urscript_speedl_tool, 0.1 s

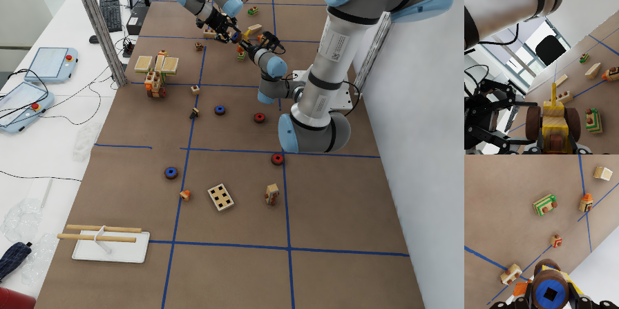R 18 801 1232, 72 69 9, 43 -54 73, 52. L 57 817 1193, -37 27 89, 72 69 10, 31. Camera 1007, 0 82 58, 100 0 0

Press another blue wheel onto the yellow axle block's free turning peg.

speedl(in_tool([-0.002, 0.002, 0.002, 0.00, 0.00, 0.00]), a=5) # right
rq_move(219) # right
speedl(in_tool([0.000, 0.000, 0.000, 0.00, 0.00, 0.00]), a=5) # left
rq_move(255) # left
